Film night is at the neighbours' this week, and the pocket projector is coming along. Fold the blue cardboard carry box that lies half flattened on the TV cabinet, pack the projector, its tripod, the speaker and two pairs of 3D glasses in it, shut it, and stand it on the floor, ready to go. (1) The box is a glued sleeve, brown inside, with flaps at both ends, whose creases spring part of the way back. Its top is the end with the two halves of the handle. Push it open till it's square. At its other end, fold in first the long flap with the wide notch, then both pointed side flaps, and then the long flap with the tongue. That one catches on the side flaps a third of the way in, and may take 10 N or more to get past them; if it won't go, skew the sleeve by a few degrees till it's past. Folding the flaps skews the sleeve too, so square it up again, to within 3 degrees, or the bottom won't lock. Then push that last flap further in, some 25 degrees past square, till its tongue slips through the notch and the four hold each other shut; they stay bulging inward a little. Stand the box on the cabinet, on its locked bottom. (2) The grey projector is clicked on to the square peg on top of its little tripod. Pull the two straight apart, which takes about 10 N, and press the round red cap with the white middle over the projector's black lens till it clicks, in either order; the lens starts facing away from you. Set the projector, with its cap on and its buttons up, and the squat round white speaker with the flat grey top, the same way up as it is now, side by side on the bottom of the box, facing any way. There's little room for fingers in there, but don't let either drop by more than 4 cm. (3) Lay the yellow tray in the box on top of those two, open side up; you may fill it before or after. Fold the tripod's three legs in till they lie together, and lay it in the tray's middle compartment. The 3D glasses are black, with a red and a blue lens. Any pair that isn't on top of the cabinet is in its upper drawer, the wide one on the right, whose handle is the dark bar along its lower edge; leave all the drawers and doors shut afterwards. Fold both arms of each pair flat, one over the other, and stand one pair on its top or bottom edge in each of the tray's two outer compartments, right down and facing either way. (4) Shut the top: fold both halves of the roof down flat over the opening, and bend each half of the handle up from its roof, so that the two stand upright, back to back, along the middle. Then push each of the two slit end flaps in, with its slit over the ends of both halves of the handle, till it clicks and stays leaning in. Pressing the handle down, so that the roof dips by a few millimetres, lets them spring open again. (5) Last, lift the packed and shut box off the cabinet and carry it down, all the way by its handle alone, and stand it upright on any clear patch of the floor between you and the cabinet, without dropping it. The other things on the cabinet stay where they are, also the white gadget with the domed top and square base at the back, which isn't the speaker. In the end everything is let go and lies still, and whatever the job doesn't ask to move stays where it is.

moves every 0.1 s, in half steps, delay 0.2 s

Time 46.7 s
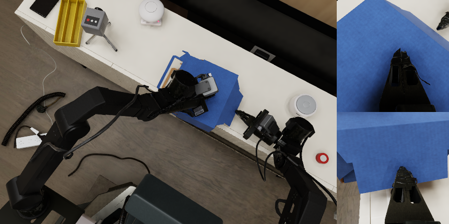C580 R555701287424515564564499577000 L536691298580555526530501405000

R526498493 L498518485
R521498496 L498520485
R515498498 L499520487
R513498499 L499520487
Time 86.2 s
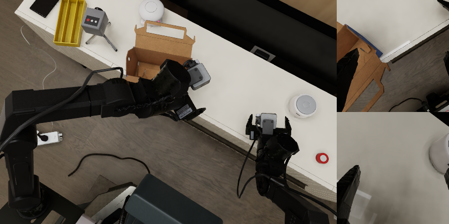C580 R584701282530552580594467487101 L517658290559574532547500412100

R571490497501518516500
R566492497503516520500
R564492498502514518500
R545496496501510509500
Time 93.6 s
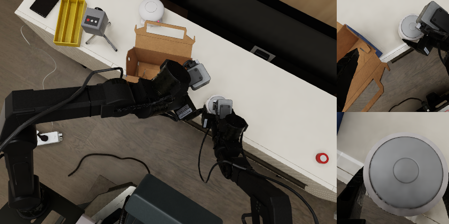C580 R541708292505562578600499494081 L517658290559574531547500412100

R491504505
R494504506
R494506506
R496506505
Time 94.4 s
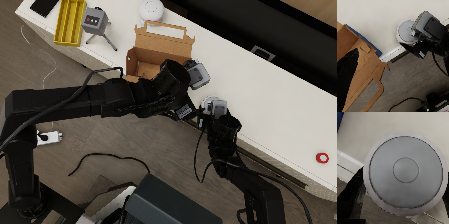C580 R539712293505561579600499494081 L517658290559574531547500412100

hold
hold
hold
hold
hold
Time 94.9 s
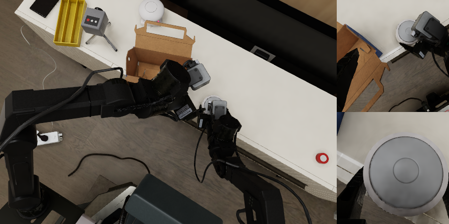C580 R539712293505561579600499494081 L517658290559574531547500412100

hold
R498500501500498500522
R500498500500498500522
R500500500500500500516
hold
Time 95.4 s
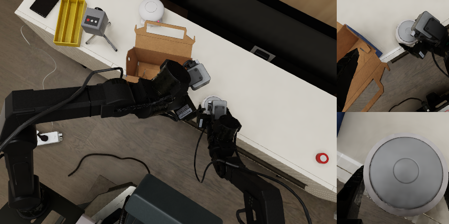C580 R539712293505561579600500494092 L517658290559574531547500412100

hold
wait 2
R499482475
R498464452
R499460456
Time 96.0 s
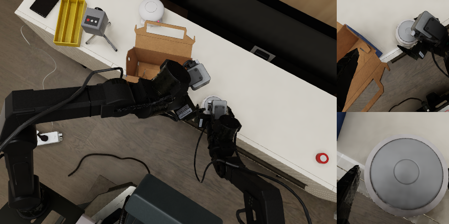C580 R538712293505560580600500494101 L517658290559574531547500412100

R497450457503498498500
R496452448501498494500
R492462453
R481494462498492485500
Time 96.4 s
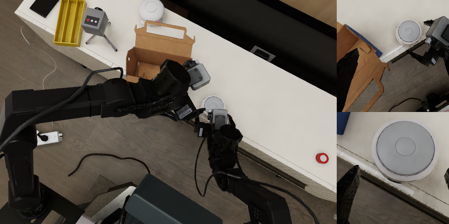C580 R538707284505561579600498495101 L517658290559574531547500412100

R472524470495486473500
R462550469490484469460
R456566471486482466460
R460570477486482466460
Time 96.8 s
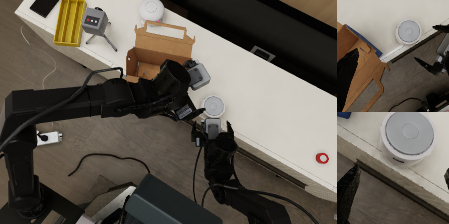C580 R536704278509560579599487499101 L517658290559574531547500412100

R463568483487482468460
R469568488487484468466
R470566493487484468481
R470566497489484467494 L510508496506494506500
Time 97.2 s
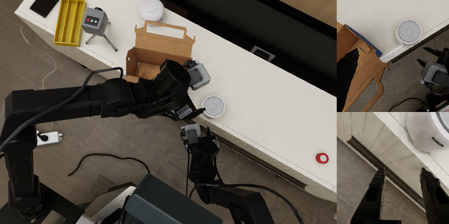C580 R529716274516565575591462514036 L517658290559574531547500412100

R474568500489484467500 L519518493511488514500
R475570501489484467500 L530528484510488517500
R478568502489484467500 L532536480510488517500
R478568502487484468500 L537542480510486517500
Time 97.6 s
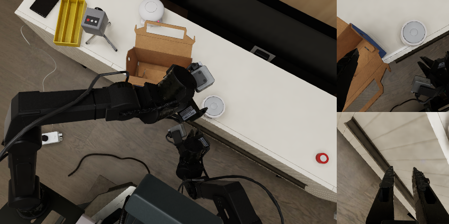C580 R525726274523565572577443527024 L518659290553575539552507415100

R478568502487484468500 L543546478508484516500
R479568504489484467500 L546558476503486512500
R479568504489484467500 L545566477499490510500
R477570500489484467500 L536572485494492506500
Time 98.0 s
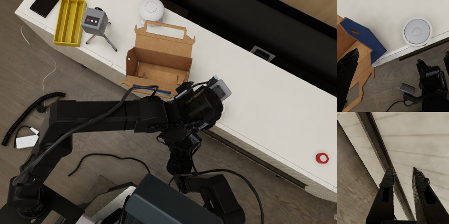C580 R522736276531564571558429539024 L525667287540578549560518422100

R476570499489484467500 L531574493488492500500
R482550494493492481500 L516548499493496500500
R491546501495496489500 L505544509492498498500
R501540513496496490500 L505544509490498495500
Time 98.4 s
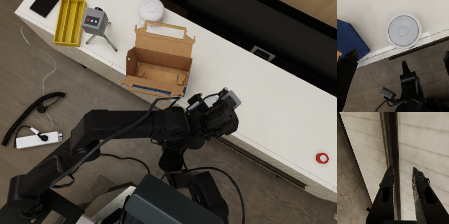C580 R519746278538561570537421549024 L531679283535581547563517424100

R507536519498496492500 L500548512488498496500
R508530509 L498532508493498500500
R510526505 L497530507494498499500
R510520508 L498530504493500497500
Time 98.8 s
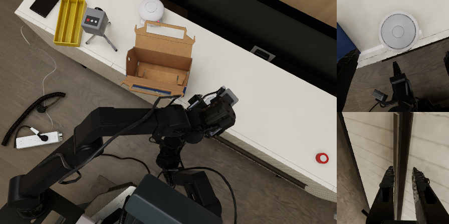C580 R518751280539559570531420551024 L532686284538583541564509424100

R511516510 L495530508493500500500
R510514508 L494524509494498499500
R509516506 L498518508494498499500
R508514505 L497522507494500499500
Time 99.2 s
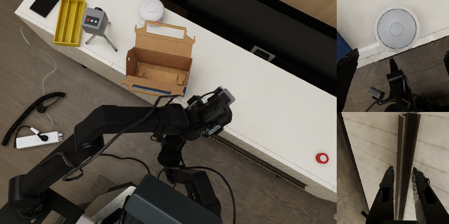C580 R519754282539560570530420551024 L533691285539584538563505423100

R508514505 L495520508
R509514506 L495522508496500500500
R507512503 L496516505
R506508499 L497508507
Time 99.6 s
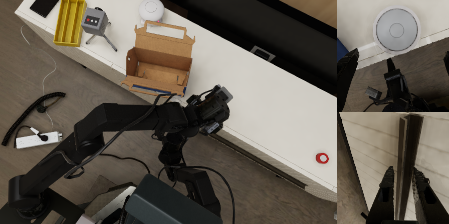C580 R520755283539560570530420551024 L533693285541584535564501423100

R503506498 L498506504
R503506498 L499504503
R503504498 L499504503
R503506498 L499504503
R503504498 L499504503
hold
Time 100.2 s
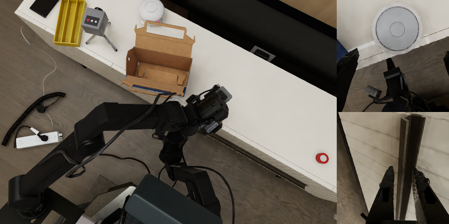C580 R521756284539560570530420551024 L532695285541585534563500423100

hold
hold
hold
R500502500500500500477 L508520509
R500502500500500500477 L517538520502498499500
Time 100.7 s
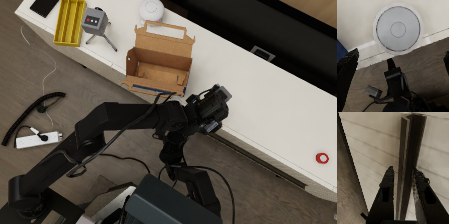C580 R521756284539560570530420551024 L532695286541585534564500423100

R499506498497500499485 L519550523
R498506497497500499485 L521550520
R490508480499500498485 L523544519
R481508462 L523540519
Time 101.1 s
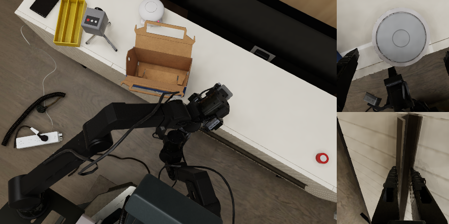C580 R521756285540559570530419551017 L535702289540585534564501423100

R468508440499502498487 L515526512
R458510427 L506510506
R467512436
R466512434 L501492502
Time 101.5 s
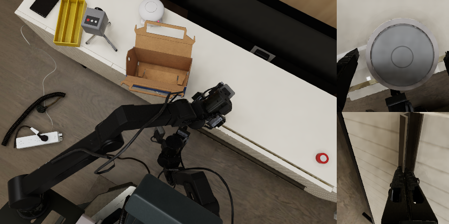C580 R518755280540557572531418548005 L538709291540585534564501423100

R462512430 L501494502
R468512440 L501494502
R466514434494500499497 L501496502
R459512429
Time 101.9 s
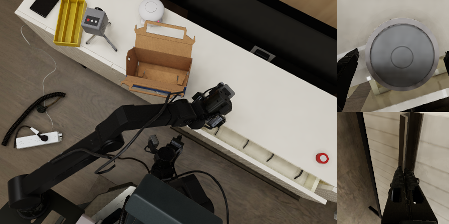C580 R513756270541557571531418549004 L538709291540585534564501423100

R467514438
R463514429491498501497
R458514425489496502497
R466514437488496500497
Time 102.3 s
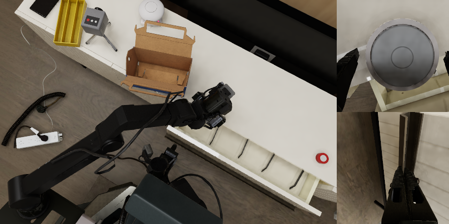C580 R508756262541558571531418548004 L538709291540585534564501423100

R466516434487496498497
R466514437488496500497
R465516435488496503497
R474516450488494500497
